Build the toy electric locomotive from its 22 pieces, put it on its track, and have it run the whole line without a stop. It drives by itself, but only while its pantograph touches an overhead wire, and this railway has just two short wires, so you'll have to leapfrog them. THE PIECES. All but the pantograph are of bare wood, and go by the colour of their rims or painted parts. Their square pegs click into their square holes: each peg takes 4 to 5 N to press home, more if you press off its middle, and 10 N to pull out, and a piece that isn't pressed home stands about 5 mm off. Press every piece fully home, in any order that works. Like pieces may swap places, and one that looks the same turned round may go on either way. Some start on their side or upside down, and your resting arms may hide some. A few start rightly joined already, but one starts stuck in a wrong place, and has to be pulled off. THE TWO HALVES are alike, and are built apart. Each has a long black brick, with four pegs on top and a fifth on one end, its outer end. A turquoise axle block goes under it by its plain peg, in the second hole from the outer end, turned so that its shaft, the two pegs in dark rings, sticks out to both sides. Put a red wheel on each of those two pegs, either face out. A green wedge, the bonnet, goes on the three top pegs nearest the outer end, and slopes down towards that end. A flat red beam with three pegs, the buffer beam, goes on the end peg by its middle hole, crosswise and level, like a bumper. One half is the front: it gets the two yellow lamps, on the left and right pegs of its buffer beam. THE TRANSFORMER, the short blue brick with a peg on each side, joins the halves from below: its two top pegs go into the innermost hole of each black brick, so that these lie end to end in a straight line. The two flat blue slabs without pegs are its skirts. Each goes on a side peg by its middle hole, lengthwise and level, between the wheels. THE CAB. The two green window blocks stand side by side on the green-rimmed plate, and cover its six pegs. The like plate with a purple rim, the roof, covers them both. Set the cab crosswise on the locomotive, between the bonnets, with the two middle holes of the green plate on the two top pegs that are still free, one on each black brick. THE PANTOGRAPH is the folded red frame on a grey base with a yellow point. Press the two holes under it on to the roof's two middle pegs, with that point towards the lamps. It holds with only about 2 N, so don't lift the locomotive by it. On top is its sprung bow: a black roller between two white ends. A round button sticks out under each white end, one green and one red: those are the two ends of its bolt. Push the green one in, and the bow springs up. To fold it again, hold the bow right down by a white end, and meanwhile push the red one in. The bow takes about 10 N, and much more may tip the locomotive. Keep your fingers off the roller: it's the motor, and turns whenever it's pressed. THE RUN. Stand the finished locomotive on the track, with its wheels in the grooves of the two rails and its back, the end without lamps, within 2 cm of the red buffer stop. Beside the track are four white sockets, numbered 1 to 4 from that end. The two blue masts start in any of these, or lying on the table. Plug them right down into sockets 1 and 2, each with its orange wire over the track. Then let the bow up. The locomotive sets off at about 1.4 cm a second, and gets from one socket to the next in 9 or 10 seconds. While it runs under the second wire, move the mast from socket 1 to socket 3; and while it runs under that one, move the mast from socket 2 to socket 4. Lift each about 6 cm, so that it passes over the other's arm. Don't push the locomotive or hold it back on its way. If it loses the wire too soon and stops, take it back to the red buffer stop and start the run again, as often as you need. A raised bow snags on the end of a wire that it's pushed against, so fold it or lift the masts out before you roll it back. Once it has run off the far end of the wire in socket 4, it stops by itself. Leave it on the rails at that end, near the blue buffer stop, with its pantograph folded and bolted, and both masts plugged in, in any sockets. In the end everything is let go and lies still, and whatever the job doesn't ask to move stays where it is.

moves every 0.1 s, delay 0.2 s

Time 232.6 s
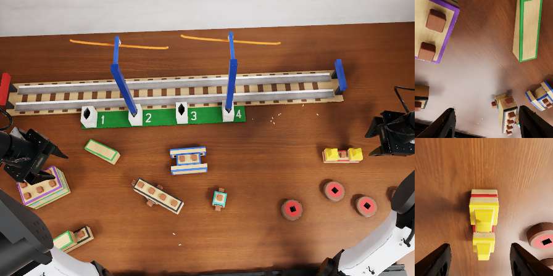C569 R602703326472596502500502400048 L415690311537593502554476580051

L518495502508528504500
L512495501507520503500
L510496501506518503500
L510496500506517503500
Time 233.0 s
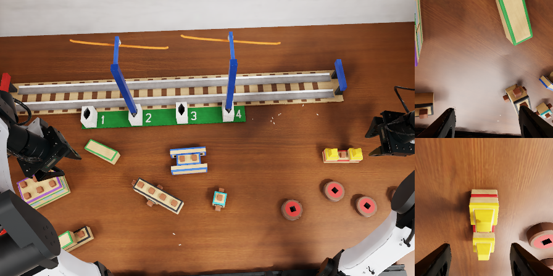C569 R602703326472596502500502400048 L422689312535594498574474562051

L512496501506517503500
L508496501505513502500
L507495501504512502500
L507496500504512502500
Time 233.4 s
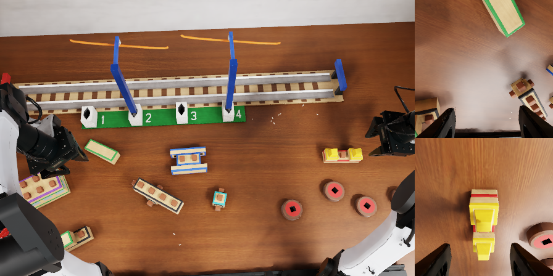C569 R602703326472596502500502400048 L425689312532595497584473548051

L509496500505513502500
L509495500505513502500
L507495500504511502500
L504496501503508501500
